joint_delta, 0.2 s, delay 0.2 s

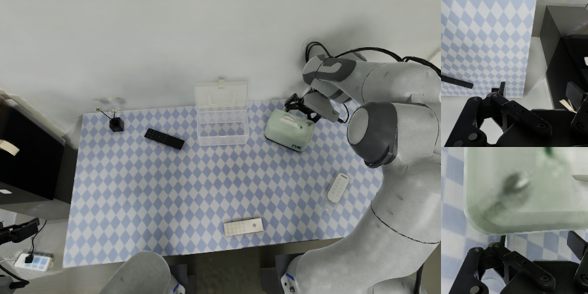R joints -20 39 6 -102 21 125 -4, 590 -316 28, -13 42 -90, 47 82 32, 87. L joints 48 -44 21 -166 -16 135 73, 211 548 266, 49 2 -87, -3 100 0, 88. Camera 74 35 950, 41 -4 -91, -9 -100 0

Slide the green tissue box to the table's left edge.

R500470504448501516479499
